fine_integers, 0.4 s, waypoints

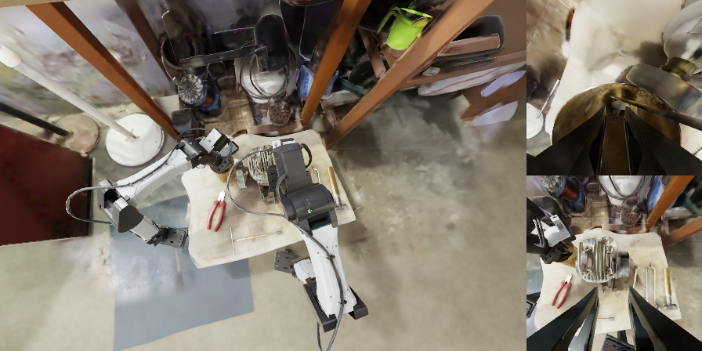R 308 -146 341, 51 21 -83, 37 -93 0, 39. L 355 96 119, 21 -13 -97, -54 -84 -1, 27. Camera 136 -127 877, 25 5 -97, 20 -98 0
30839,-14606,34069,-28533,-5443,-8588,3937,35529,9573,11925,29359,-8528,3630,2722

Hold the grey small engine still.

30832,-14587,34066,-28532,-5433,-8587,4020,34973,9789,16555,29301,-8530,3810,2708
